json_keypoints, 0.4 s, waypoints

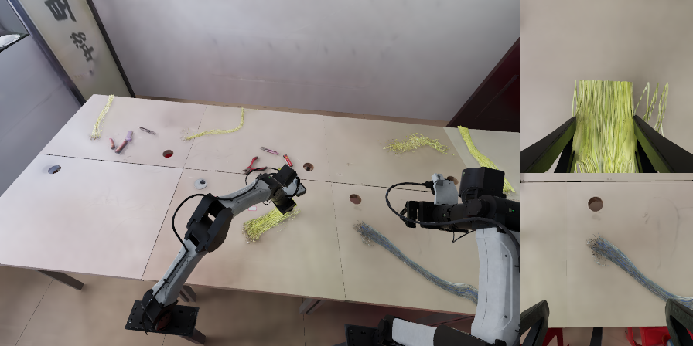R 275 -384 315, 47 0 -88, 0 -100 0, 98. L 438 -37 48, 26 -37 -89, -81 -59 1, 46. Camera -95 53 900, 63 3 -78, 9 -100 3
{"right": {"points": [218.1, -384.5, 420.9, 274.8, -325.0, 315.4, 275.2, -443.2, 315.1]}, "left": {"points": [407.5, 7.6, 155.0, 411.4, -56.6, 48.4, 465.2, -17.7, 47.6]}}

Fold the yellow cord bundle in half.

{"right": {"points": [218.1, -384.4, 420.9, 274.8, -324.9, 315.4, 275.2, -443.1, 315.1]}, "left": {"points": [411.4, -10.4, 133.7, 430.0, -55.7, 23.7, 447.3, -43.2, 23.5]}}
